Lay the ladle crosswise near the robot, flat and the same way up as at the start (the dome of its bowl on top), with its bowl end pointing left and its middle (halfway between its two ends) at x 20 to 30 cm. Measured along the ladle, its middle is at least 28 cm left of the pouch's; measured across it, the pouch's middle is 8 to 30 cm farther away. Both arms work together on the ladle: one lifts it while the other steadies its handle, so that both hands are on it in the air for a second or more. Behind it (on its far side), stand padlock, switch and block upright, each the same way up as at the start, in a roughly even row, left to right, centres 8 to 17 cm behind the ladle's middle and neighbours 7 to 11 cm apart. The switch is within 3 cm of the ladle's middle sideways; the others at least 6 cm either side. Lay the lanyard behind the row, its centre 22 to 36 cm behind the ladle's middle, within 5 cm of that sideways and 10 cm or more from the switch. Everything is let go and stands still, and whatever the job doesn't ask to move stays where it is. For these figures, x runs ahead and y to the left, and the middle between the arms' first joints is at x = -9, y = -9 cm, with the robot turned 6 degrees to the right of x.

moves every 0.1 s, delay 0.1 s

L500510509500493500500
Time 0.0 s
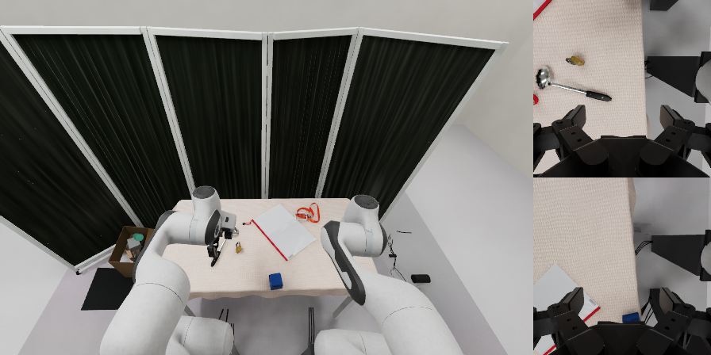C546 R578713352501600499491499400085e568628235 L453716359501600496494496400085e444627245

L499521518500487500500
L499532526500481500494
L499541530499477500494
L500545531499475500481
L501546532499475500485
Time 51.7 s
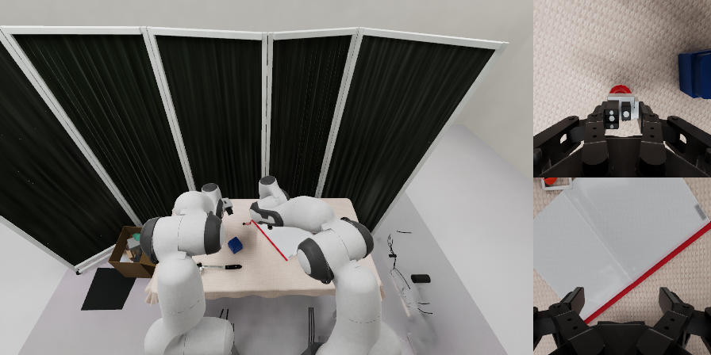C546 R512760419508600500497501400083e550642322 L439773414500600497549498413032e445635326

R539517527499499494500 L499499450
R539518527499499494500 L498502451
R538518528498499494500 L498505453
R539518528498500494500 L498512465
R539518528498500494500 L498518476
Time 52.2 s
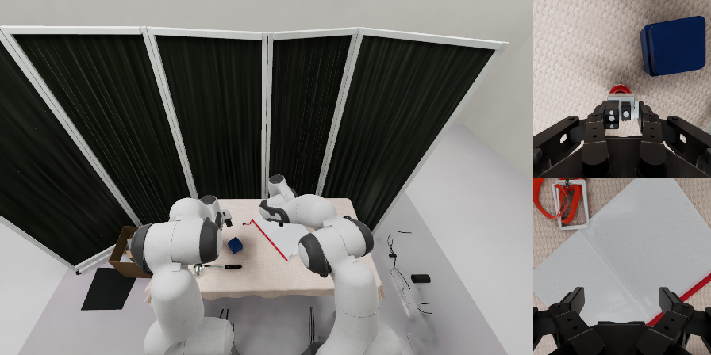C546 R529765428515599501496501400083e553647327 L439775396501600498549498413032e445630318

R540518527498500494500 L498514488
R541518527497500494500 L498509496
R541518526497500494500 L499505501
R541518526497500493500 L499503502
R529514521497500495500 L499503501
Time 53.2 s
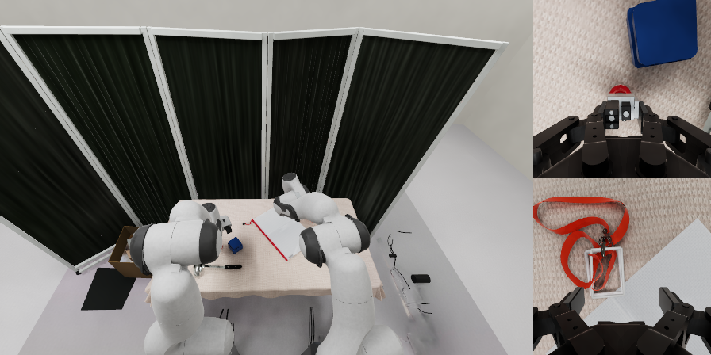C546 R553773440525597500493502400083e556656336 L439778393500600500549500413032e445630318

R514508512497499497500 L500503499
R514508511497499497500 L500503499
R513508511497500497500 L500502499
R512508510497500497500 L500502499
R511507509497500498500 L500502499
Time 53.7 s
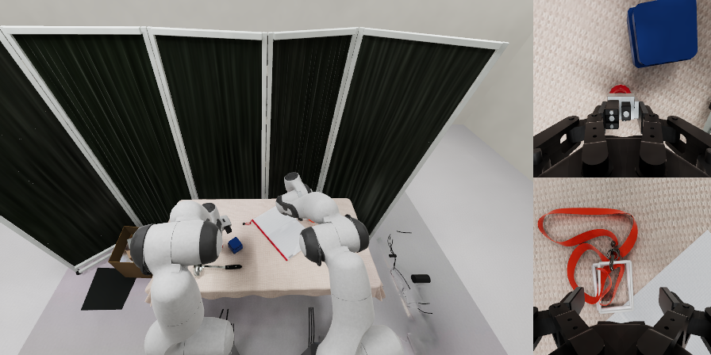C546 R558775443527596500493502400083e556659338 L439778393500600500549500413032e445630318

R510507509497499498500 L500502499
R511507509497499498500 L500502499
R508506507497499498500 L500502499
R506505506498499498500 L500502499
R503504505498499498500 L500502499
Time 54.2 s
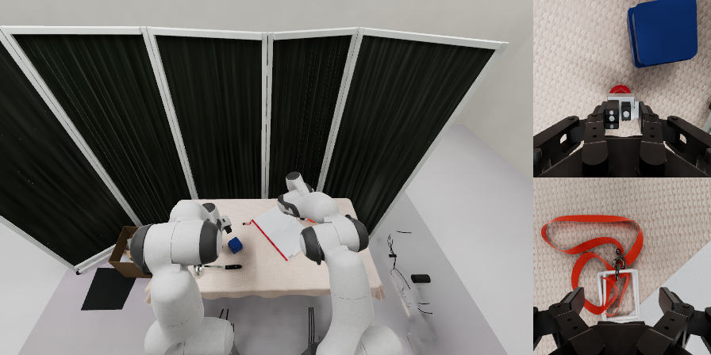C546 R560776445528596500492502400083e557661339 L439778393500600500549500413032e445630318

R502504504498499498500 L500502499
R501504504 L500502499
R501504504 L500502499
R501504504 L500502499
R500503503 L500502499
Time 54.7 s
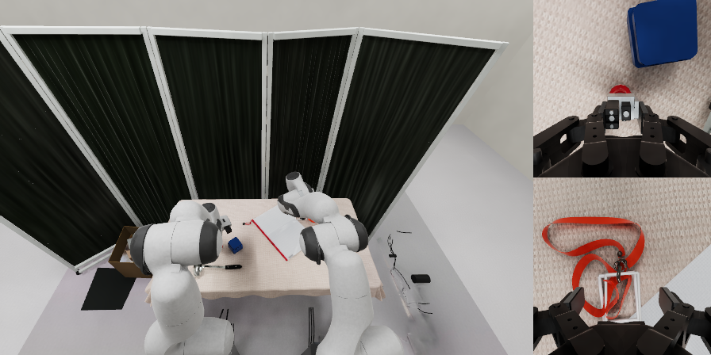C546 R561777445529596499493501400083e557662340 L439778393500600500549500413032e445630318

R500502502 L500502499
L500502499
L500502499
R499498499 L500502499
R499498499 L500502499
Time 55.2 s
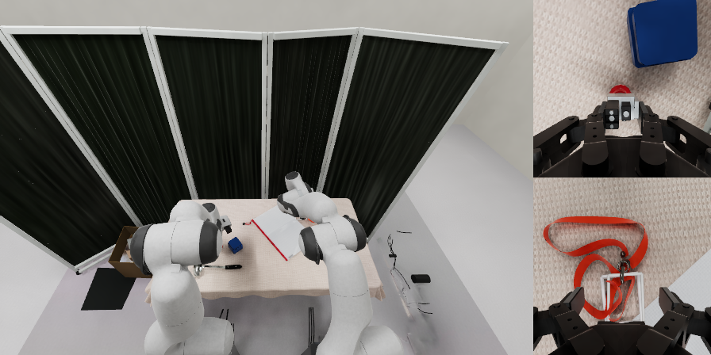C546 R561777446530595498493500400083e557664341 L439778393500600500549500413032e445630318

R499499498 L500502499
R499499498 L500502499
R500499498 L500502499
R500499498 L500502499
R500499498 L500502499
R503504499 L500502499500500500526
R505509500 L500502499500500500526
R506514500 L500501499500500500526
R507519500 L501498500500500500519
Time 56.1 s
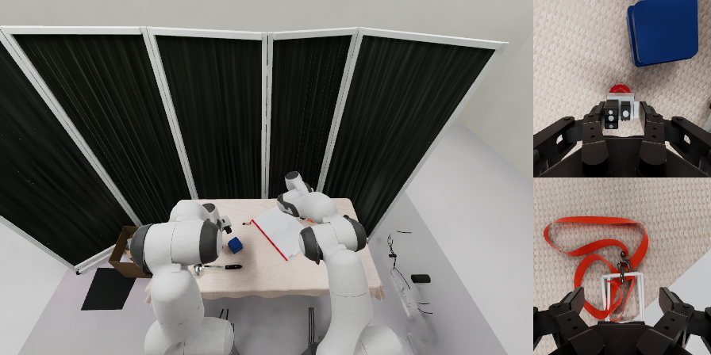C546 R562778446530595498493500400083e557664341 L439780392500600499549499413047e445630318

R506522501 L502480502501500500511
R505523503 L502463503
R503518505 L497450500
R501512506 L492441494
R500507507 L483440486
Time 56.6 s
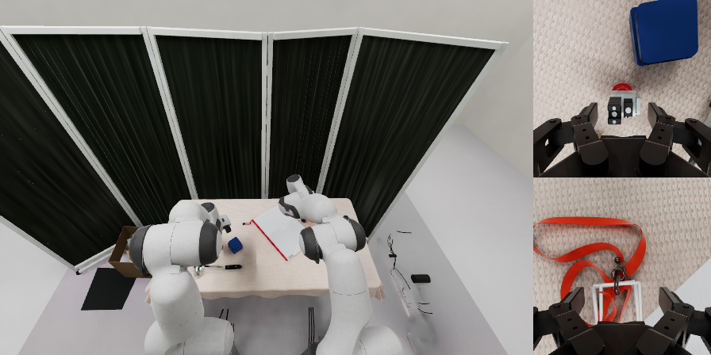C546 R564784444530595496493498400083e558667342 L438774394500600501550501413058e445628314

R499504508 L476443478
R499504508502499501460 L470451471
R499504508502499501460 L465457467
R500504507502499501460 L462464465
R500504505502499501460 L461468464
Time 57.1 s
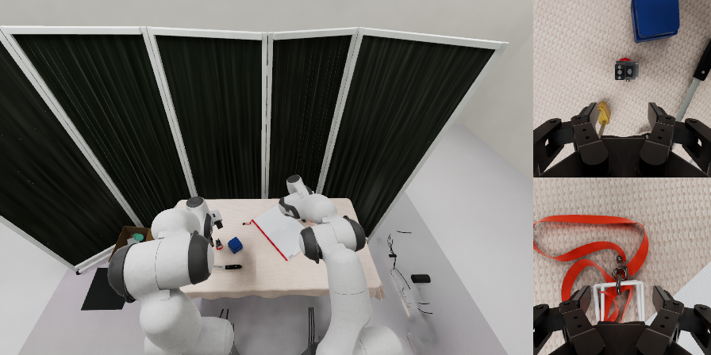C546 R564784446530595497493499400060e558667343 L428760388501600502550501413058e443623300

R500504503501500500460 L460472463
R500503501500500500460 L462475464
R500504500500500500460 L473479471
R500497500500500500460 L476485474
R500491500500500500460 L480490476
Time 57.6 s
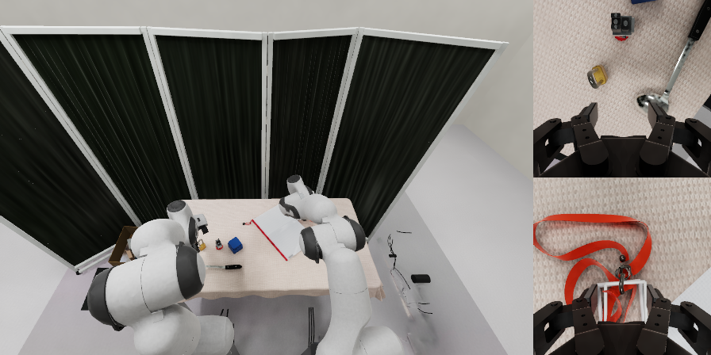C546 R564784446530595498494500400052e558668343 L415756379501600502550501414058e440621290

R500487499 L480493478
R500486499 L483493481
R500482498 L489492486
R500479497 L494490491
R500477496 L497489493
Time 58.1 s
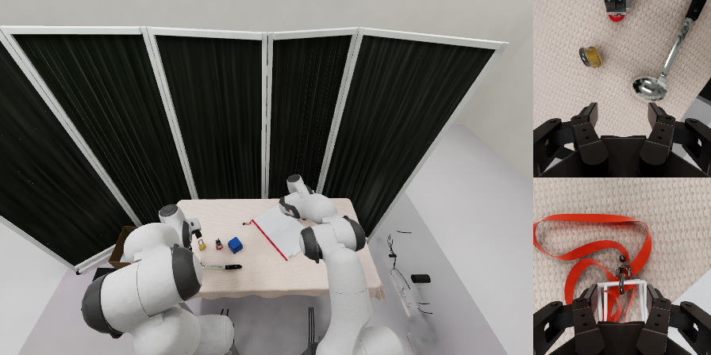C546 R564783448529596499494501400052e558667343 L410757374501600500550500413058e440621288

R500476494 L498488494
R501476493 L498488494
R501476491 L498488494
R501476490497501500490 L499489494
R501479489497501500490 L500492494
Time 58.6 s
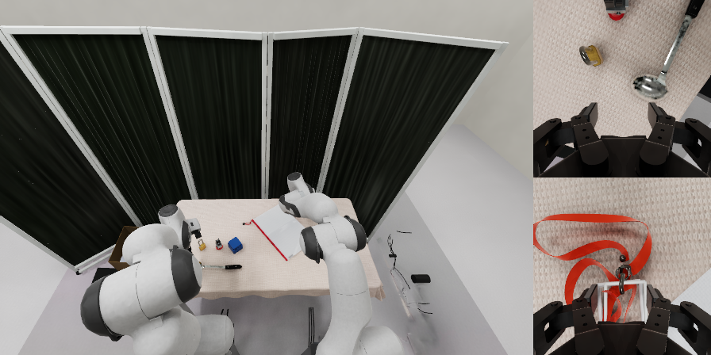C546 R563779449529596501495503400052e558666342 L410756374500600501549501413058e440621287

R501482488497501500490 L501495496
R500485488497501500490 L502498498
R500487488497501500490 L502501500
R500487487497501500490 L501503501
R500487487497501500490 L501503502
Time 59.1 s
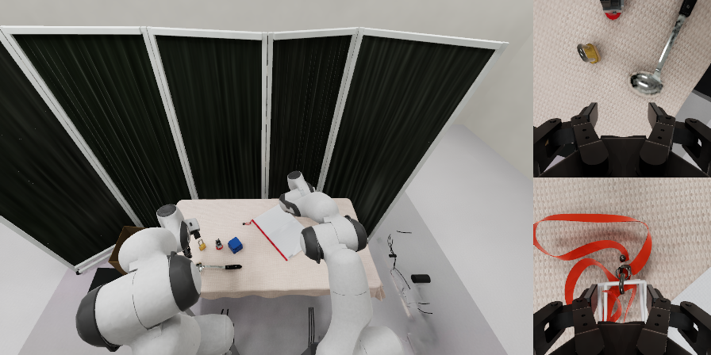C546 R564778449529596501495502400051e558665342 L410754372500600501549501413058e440620283

R500488489497501500490 L499503502
R500491491 L499502502
R500495493 L498502502
R499500496 L498502502
R499503498 L498502502
